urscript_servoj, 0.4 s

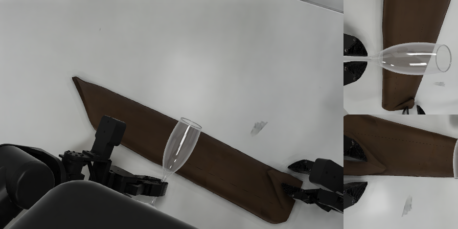R joints 16 -35 8 -91 24 -2 62, 252 -248 25, 5 50 -86, 99 -10 -1, 35. L joints 31 20 -14 -113 48 54 -2, 140 31 41, 17 -65 -74, -11 -76 65, 8. Camera 144 4 966, 17 6 -98, 31 -95 0
servoj([0.2876, -0.6133, 0.1474, -1.5861, 0.4275, -0.0285, 1.0772]) # right
rq_move(170) # right
servoj([0.5353, 0.3569, -0.2392, -1.9679, 0.8356, 0.9479, -0.0366]) # left
rq_move(235) # left

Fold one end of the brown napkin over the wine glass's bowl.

servoj([0.2863, -0.6128, 0.1483, -1.5827, 0.4276, -0.0300, 1.0738]) # right
rq_move(169) # right
servoj([0.5251, 0.3569, -0.2484, -1.9471, 0.8266, 0.9346, -0.0487]) # left
rq_move(255) # left
